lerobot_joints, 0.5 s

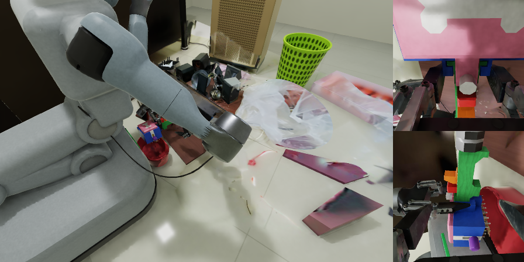R joints -21 44 -65 75 95 -41 -47, 252 -33 169, -30 89 -33, 5 -34 -94, 87. L joints -28 -79 131 -119 15 28 6, 206 38 141, 5 -35 -93, 6 93 -35, 48. Camera -97 -660 893, 43 53 -74, 77 -63 0
{"right_j1.pos": -21.1, "right_j2.pos": 43.6, "right_j3.pos": -64.9, "right_j4.pos": 74.8, "right_j5.pos": 94.9, "right_j6.pos": -41.3, "right_j7.pos": -47.0, "right_grip.pos": 86, "left_j1.pos": -28.5, "left_j2.pos": -78.9, "left_j3.pos": 131.5, "left_j4.pos": -119.1, "left_j5.pos": 15.1, "left_j6.pos": 27.7, "left_j7.pos": 5.9, "left_grip.pos": 47}

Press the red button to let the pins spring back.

{"right_j1.pos": -15.1, "right_j2.pos": 46.1, "right_j3.pos": -75.6, "right_j4.pos": 74.5, "right_j5.pos": 103.0, "right_j6.pos": -39.8, "right_j7.pos": -44.9, "right_grip.pos": 86, "left_j1.pos": -26.6, "left_j2.pos": -74.9, "left_j3.pos": 128.7, "left_j4.pos": -119.7, "left_j5.pos": 21.4, "left_j6.pos": 26.7, "left_j7.pos": 10.5, "left_grip.pos": 5}
